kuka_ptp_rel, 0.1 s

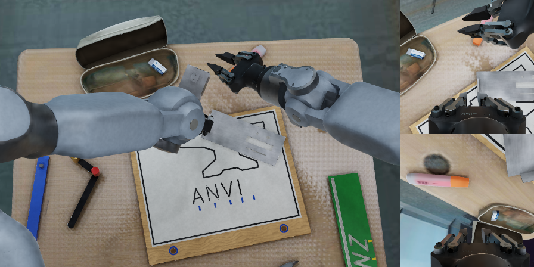R joints 9 61 -83 69 -98 1 -1, 635 -3 102, 55 56 -62, -72 70 0, 26. L joints -30 -70 102 -88 -134 18 -32, 508 41 88, 27 -13 -95, -43 -90 0, 19. Camera 110 50 1324, 28 -1 -96, -4 -100 0

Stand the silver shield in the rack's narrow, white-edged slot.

R: PTP_REL {A1 0.27, A2 -0.68, A3 -0.02, A4 0.39, A5 0.00, A6 0.02, A7 0.19}
R: GRIP(26.7)
L: PTP_REL {A1 0.38, A2 -0.54, A3 -0.14, A4 0.39, A5 -0.13, A6 -0.12, A7 -0.17}
L: GRIP(19.7)
